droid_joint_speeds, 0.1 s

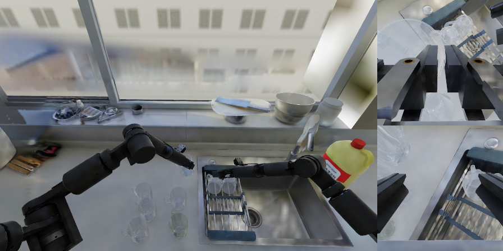R joints -63 62 60 -91 59 59 2, 596 -144 148, 44 59 -67, 46 -79 -40, 75. L joints -128 -101 145 -80 -23 75 -23, 606 -7 191, 33 -47 -82, -64 -75 17, 7. Torso joints 309. Base. Camera 116 0 805, 78 -1 -63, 0 -100 0

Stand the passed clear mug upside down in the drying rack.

[-0.30, -0.01, 0.20, -0.18, 0.09, -0.20, 0.47, 0.00, 0.40, 0.21, -0.22, -0.49, -0.05, -0.31, -0.07, 1.00, 0.000, 0.000, 0.000, 0.00]
